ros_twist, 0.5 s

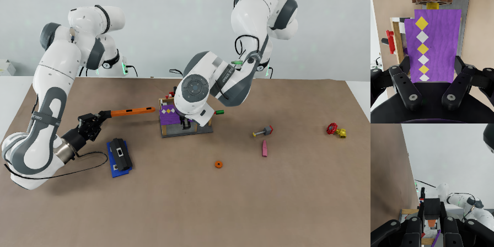R 486 -323 118, -82 58 -1, -1 0 100, 23. L 480 -16 133, -48 -7 -87, 87 12 -48, 75. Camera 1073 -34 853, -60 3 -80, 2 100 3

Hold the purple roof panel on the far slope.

right_twist: {linear: {x: 0.000, y: 0.002, z: 0.000}, angular: {x: 0.01, y: 0.00, z: 0.00}}
right_gripper: {position: 0.000}
left_twist: {linear: {x: -0.001, y: 0.000, z: 0.000}, angular: {x: 0.00, y: 0.00, z: 0.00}}
left_gripper: {position: 0.035}
